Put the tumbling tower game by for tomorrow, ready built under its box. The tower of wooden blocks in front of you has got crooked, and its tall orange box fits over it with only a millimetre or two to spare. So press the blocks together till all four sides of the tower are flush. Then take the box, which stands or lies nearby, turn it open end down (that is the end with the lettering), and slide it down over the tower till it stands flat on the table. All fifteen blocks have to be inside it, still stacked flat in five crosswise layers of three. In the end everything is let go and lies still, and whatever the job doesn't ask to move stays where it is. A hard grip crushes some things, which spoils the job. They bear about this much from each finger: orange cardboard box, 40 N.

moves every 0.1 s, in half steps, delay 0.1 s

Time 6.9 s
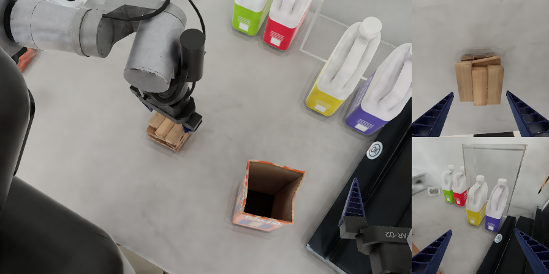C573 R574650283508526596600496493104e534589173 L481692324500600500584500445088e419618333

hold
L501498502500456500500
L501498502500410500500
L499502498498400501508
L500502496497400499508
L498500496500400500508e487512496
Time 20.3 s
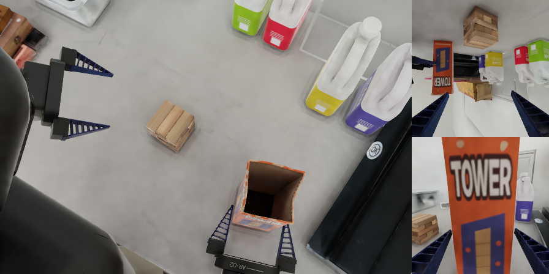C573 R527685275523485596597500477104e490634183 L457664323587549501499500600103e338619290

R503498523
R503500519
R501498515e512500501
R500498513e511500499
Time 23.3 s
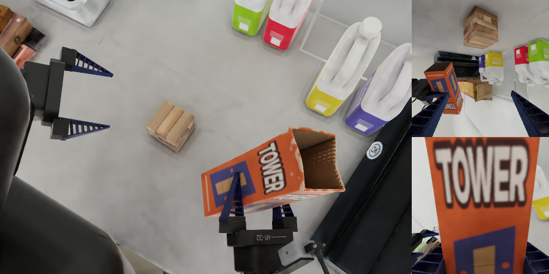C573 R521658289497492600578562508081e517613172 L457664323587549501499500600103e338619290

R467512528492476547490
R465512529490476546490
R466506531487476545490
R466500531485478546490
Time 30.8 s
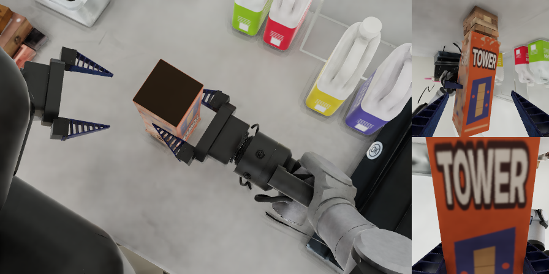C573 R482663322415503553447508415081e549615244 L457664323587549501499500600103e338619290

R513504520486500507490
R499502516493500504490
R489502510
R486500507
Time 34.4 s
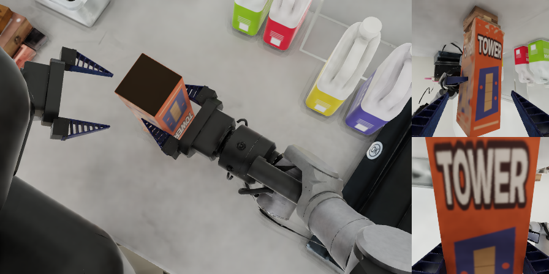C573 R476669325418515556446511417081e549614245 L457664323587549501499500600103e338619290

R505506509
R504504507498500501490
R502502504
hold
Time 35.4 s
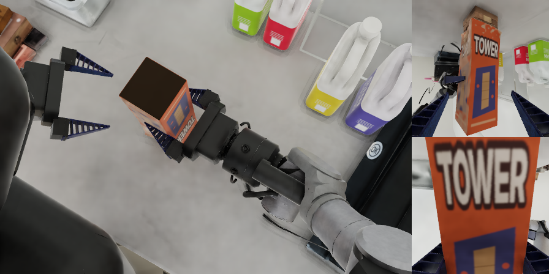C573 R478669321417512554447509416081e548615244 L457664323587549501499500600103e338619290

R512510480514500509490
R514510484514500509490
R515508499507500505490
R515506517
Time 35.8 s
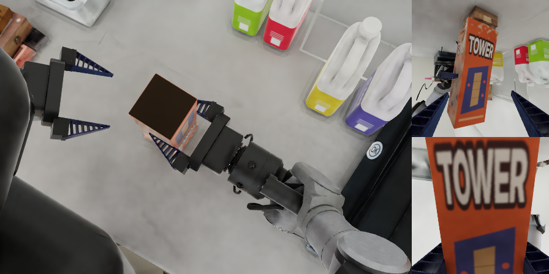C573 R480671319416503554447513416081e545620244 L457664323587549501499500600103e338619290

R516502523495500503490
R514500522488500506490
R513502520486500507490
R512504519487500509490
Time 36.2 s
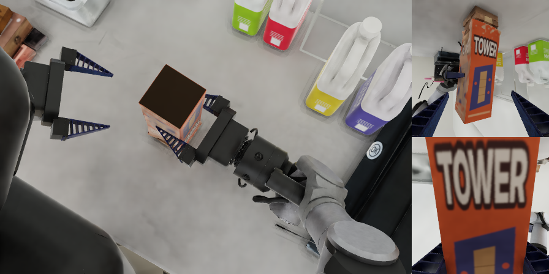C573 R483671322416503554446506416081e544621246 L457664323587549501499500600103e338619290

R503502514493500504490
R492500511
R487498509
R486498507
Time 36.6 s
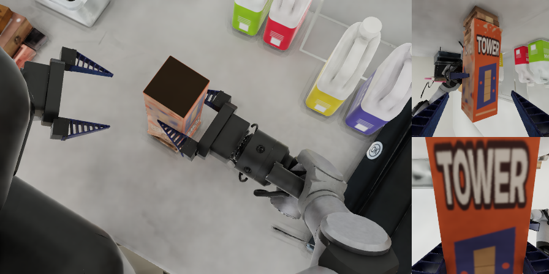C573 R482672325416504554446501416081e542621249 L457664323587549501499500600103e338619290

R491498505
R493500504
R491504505499500498490
R494504505
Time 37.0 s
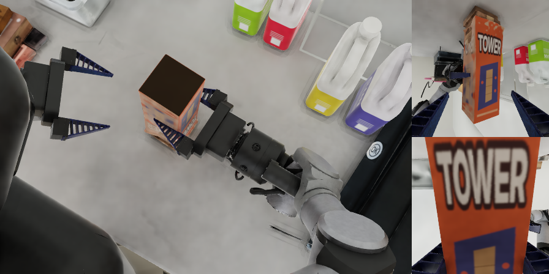C573 R481672326416505554446501416081e542621249 L457664323587549501499500600103e338619290

R495502503498500496490
R493506504
R494504501498498496490
R496502500
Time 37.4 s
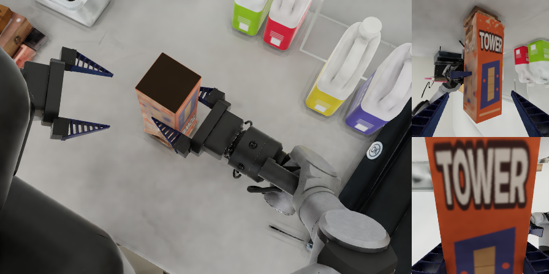C573 R480673327416507554446501416081e542621250 L457664323587549501499500600103e338619290

hold
hold
hold
R506500481500502500490
R512500462500504500490
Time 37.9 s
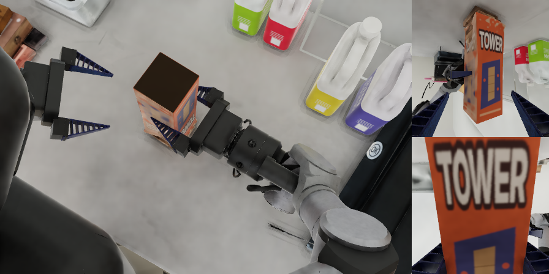C573 R480673326416508554446501416081e543621248 L457664323587549501499500600103e338619290

R509506464507504501490
R498506474515502499490
R494508479516500496490
R494508479516500496490
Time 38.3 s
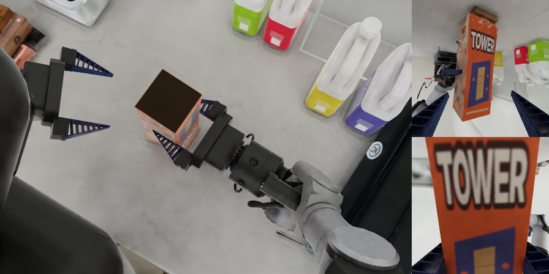C573 R480674319417504555445509417081e543622244 L457664323587549501499500600103e338619290

R491506491509500500490
R490504503
R488500508
R487498509
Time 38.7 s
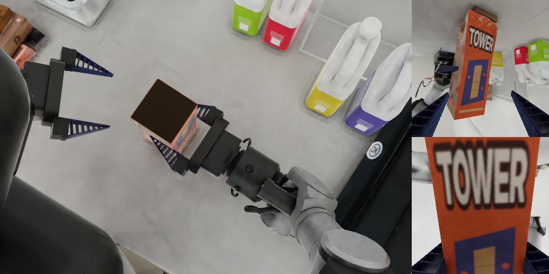C573 R479675319417502555445513417081e543623244 L457664323587549501499500600103e338619290

R483500511496502493490
R480500515492502488490
R480500515492500488490
R480500513492500488490
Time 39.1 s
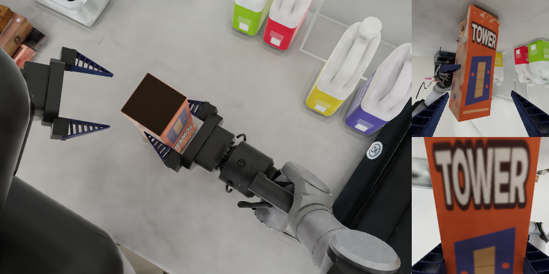C573 R475676322418511556445513417081e544621244 L457664323587549501499500600103e338619290

R490498512495500494490
R503494510
R509498513
R509500513
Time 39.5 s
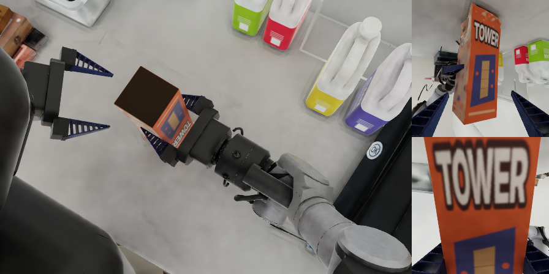C573 R475676324418515555446512417081e546619245 L457664323587549501499500600103e338619290

R506500508
R505502506
R506506508496500502490
R504506507
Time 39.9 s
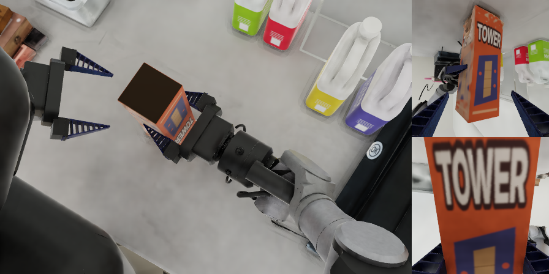C573 R476676325418515555446510417081e545619246 L457664323587549501499500600103e338619290

R504506507
R504506507497500504490
R505504506
R502502504
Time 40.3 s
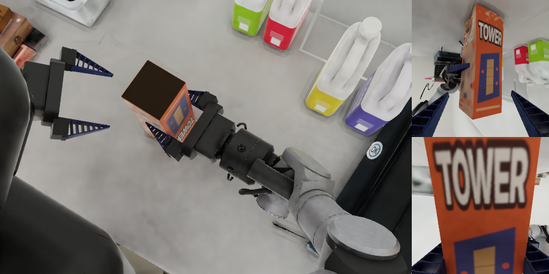C573 R477677326418514555446508416081e544620248 L457664323587549501499500600103e338619290

hold
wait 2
R504502507496502502490
R507504510493502504490
R506504508495500503490
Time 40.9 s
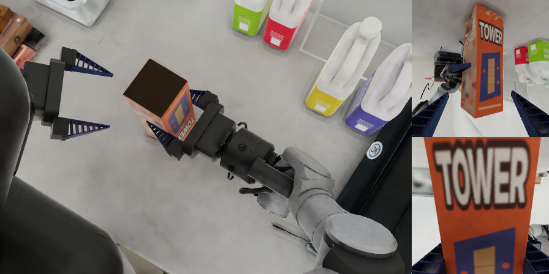C573 R477678327418515555445505417081e543620249 L457664323587549501499500600103e338619290

R505506506495500503490
R505508506496500505490
R505506506497500504490
R505504504
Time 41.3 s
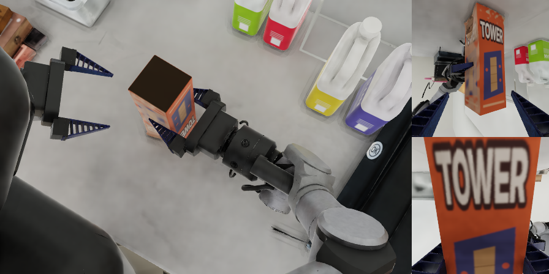C573 R478679328417514554445501416081e542621250 L457664323587549501499500600103e338619290

hold
hold
hold
R500502500499502498523
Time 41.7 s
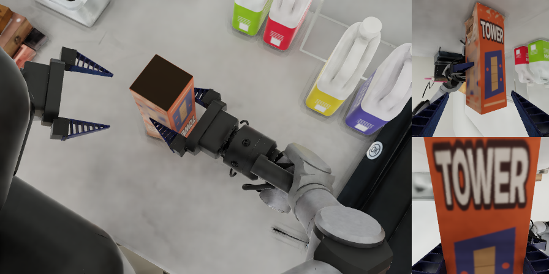C573 R478679329417514554445501416081e541621251 L457664323587549501499500600103e338619290

R500502500499502498523
R499498498500500500515
hold
R520488487
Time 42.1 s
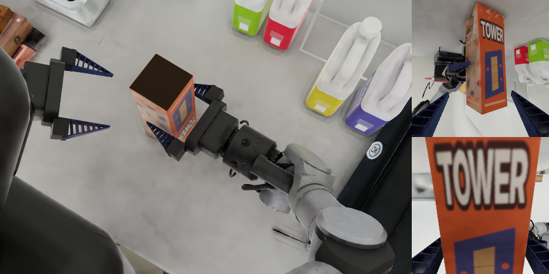C573 R478679329418515555445501417102e543620249 L457664323587549501499500600103e338619290

R542476472
R553472464
R545472466
R530482476
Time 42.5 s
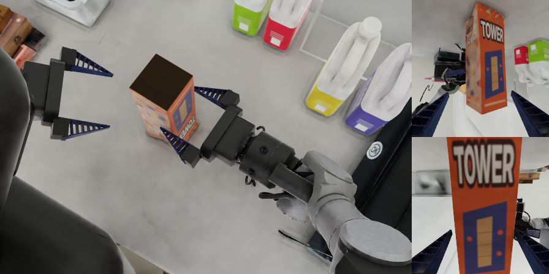C573 R488673323418515555444501417102e548616245 L457664323587549501499500600103e338619290

R523486479
R523486479
R522488482
R515490486
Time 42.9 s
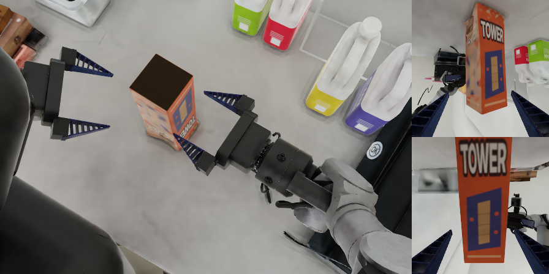C573 R494670319418515555444501417102e551612242 L457664323587549501499500600103e338619290

R513492486
R507496492
R505498493
R504496491
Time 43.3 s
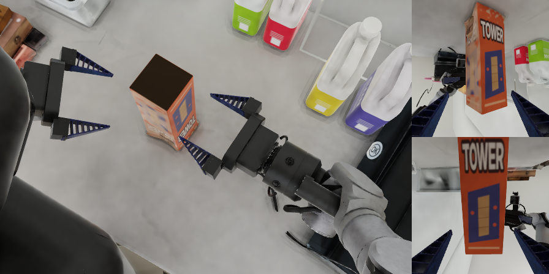C573 R496669318418514555444501417102e552611240 L457664323587549501499500600103e338619290

R507496492
R505496493
R507496492
R507496492
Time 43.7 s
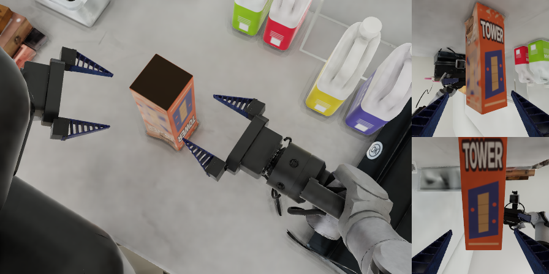C573 R498668316418515555444501417102e552610239 L457664323587549501499500600103e338619290

R502500495
hold
hold
hold
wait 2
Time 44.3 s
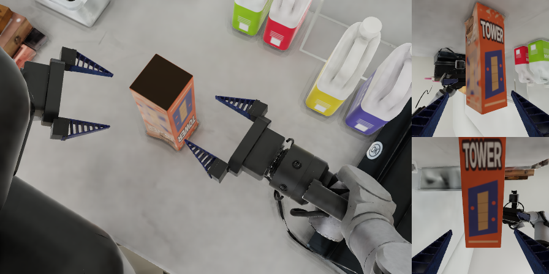C573 R498668316418515555445501417102e553609239 L457664323587549501499500600103e338619290

hold
hold
hold
hold
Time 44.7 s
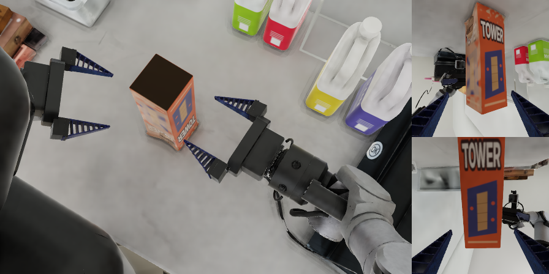C573 R498668316418515555445501417103e553609239 L457664323587549501499500600103e338619290

hold
hold
hold
hold
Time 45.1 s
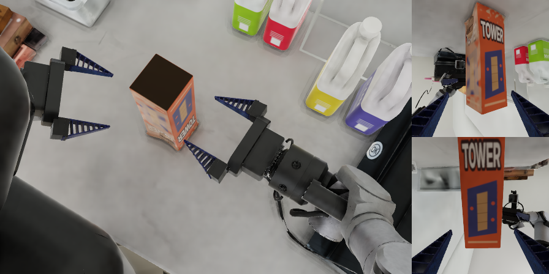C573 R498668316418515555445501417103e553609239 L457664323587549501499500600103e338619290

hold
hold
hold
hold
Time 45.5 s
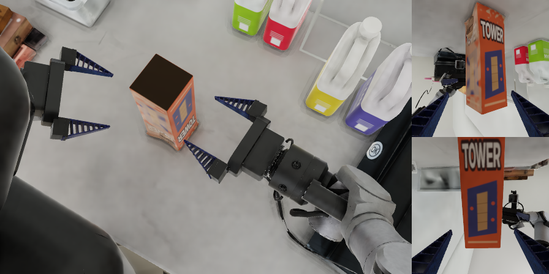C573 R498668316418515555445501417103e553609239 L457664323587549501499500600103e338619290

done
